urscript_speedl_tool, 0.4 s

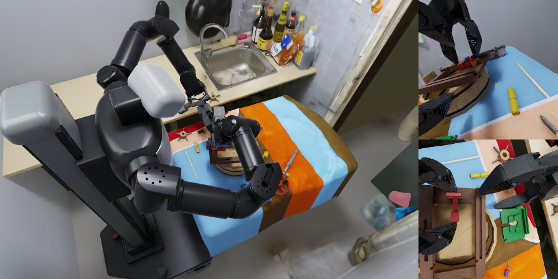R 42 1032 672, -1 94 34, 100 -2 7, 63. L 27 1025 737, 37 46 -81, 22 80 56, 92. Camera 1146, 0 82 57, 100 0 0

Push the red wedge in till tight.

speedl(in_tool([0.000, -0.003, 0.000, 0.00, -0.02, 0.00]), a=5) # right
rq_move(45) # right
speedl(in_tool([0.000, 0.000, 0.000, 0.00, 0.00, 0.00]), a=5) # left
rq_move(1) # left
